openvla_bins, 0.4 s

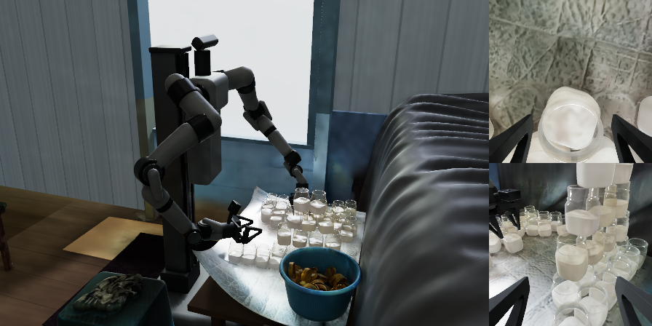R 39 238 1679, 91 -6 41, 41 32 -86, 75. L 257 226 2018, -3 100 -7, -100 -2 6, 68. Base. Camera 978, 0 -94 -34

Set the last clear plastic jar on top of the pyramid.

128 128 128 128 128 128 212 128 128 128 128 128 128 149 128 128 128
